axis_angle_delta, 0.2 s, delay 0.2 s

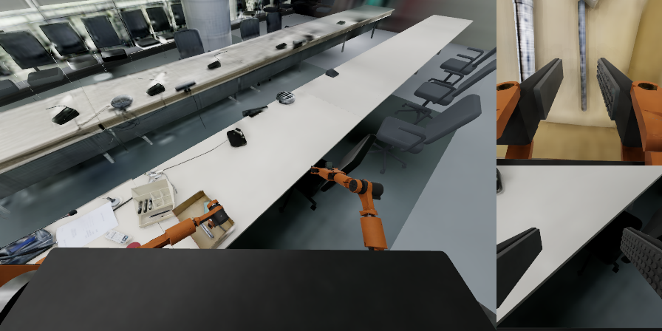R 625 -395 297, 76 1 -65, -2 -100 -3, 73. L 394 190 49, 9 11 -99, 78 -63 0, 35. Base. Camera 58 0 1043, 61 0 -79, 1 -100 0

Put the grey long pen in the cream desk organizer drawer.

right position: 0.0 0.0 0.0
left position: 0.2 0.0 -0.7; rotation: -0.80 0.59 0.05 4.2; gripper: 3.0
base: 0.0 0.0 0.0
